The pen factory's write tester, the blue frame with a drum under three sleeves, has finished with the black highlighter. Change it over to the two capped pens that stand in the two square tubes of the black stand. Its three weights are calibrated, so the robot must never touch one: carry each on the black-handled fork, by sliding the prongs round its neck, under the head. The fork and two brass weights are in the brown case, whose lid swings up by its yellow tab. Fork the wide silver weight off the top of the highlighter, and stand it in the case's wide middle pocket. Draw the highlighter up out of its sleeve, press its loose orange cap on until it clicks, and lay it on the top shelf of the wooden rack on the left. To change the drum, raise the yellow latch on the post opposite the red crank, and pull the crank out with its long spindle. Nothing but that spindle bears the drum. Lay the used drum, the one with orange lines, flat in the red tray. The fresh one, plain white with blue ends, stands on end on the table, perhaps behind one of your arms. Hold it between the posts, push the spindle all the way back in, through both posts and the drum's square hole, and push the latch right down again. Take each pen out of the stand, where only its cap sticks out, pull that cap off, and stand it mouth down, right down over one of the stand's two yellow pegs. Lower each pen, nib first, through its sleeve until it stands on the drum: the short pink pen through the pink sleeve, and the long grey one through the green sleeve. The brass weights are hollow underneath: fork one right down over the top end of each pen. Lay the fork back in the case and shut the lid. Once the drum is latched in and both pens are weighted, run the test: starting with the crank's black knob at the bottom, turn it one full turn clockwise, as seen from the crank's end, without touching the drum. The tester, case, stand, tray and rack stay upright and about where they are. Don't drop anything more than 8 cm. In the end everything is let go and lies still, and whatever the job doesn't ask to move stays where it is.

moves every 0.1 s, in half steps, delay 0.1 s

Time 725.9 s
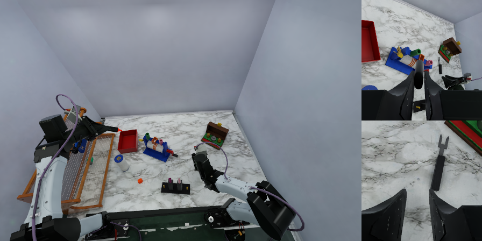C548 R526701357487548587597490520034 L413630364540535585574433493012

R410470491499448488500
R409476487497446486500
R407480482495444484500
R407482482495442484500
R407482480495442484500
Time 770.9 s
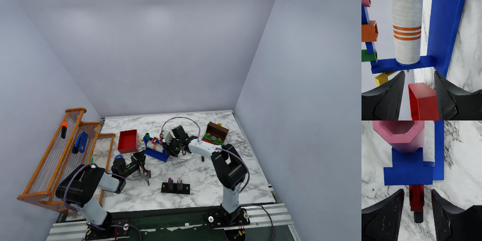C548 R482700370435571529541501591041 L445700368566523571495596473043

L537474526516510501500
L535478524514510501500
L533480526512508501500
L531484526512508499500
L527482520510506499500
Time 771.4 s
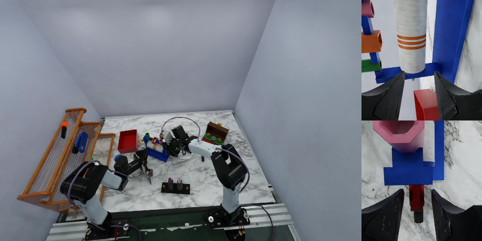C548 R482700370435571529541501591041 L449699371568521570493597477043

L523482515510506499500
L521478513510506499500
L519476513510504499500
L519476513510504499500
L519476515510504499500
L517476515510504499500
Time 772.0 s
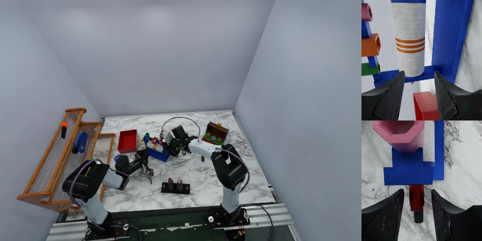C548 R482700370435571529541501591041 L450700371569522569492597477043

L517476515510504499500
L517478515510504499500
L517478515510504499500
L517478515510504499500
L517478515510504499500
L517478515510504499500
L515480513510504499500
L510488507506502498500
L504496500
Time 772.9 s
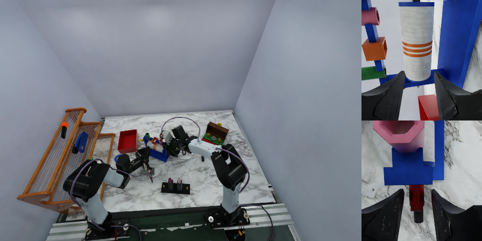C548 R482700370435571529541501591041 L451697373570519569493598481043

hold
hold
hold
hold
hold
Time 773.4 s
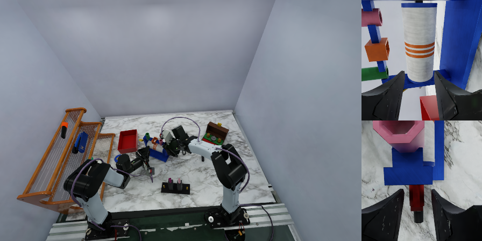C548 R482700370435571529541501591041 L452697373570518569493598482043

hold
hold
L510502509500500502520
L521504517500500502520
L529506526500500502515
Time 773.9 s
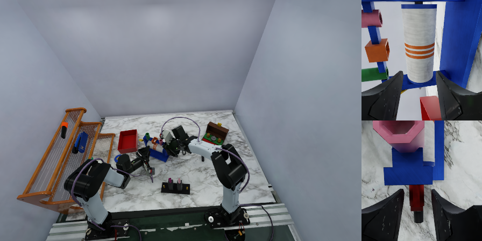C548 R482700370435571529541501591041 L453697373571518569493598482055

L528506532
L515506525
L511508523
L509510521
L511512521
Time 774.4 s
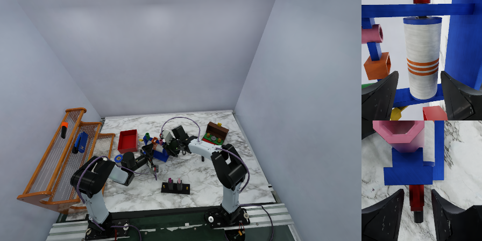C548 R482700370435571529541501591041 L458697377572516568492599485063

L507512516
L505510514
L505510514
L509512517
L511512519
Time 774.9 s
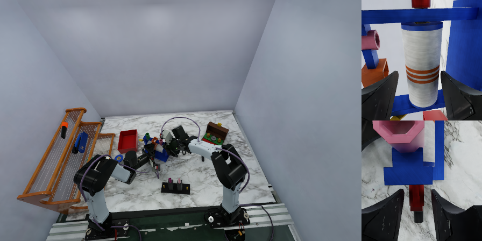C548 R482700370435571529541501591041 L460697379571516568492598485063

L507510514
L501510510
L498506508
L496506508
L498506508
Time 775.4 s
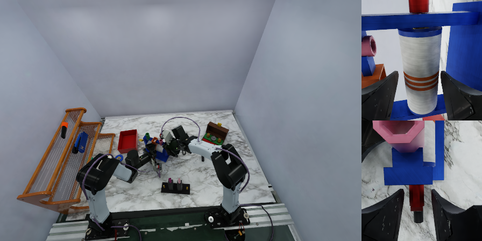C548 R482700370435571529541501591041 L462698381571517568492598484063

L498506506
L496506506
L498504506
L498504506
L498504506
L498504506
L498504506
L498504506
L498504502
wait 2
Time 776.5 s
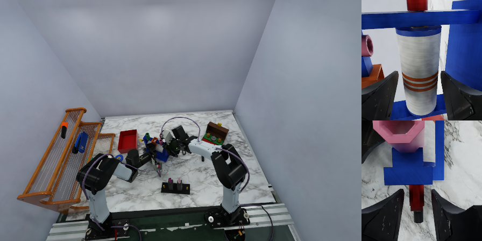C548 R482700370435571529541501591041 L461699381570518569491598483063

hold
R500500500500500500460 L498500500500500498460
R500500500500500500460 L498500500500500498460
R500500500500500500472 L500500500500500498460
R500500500500500500481 L500496500502500498460
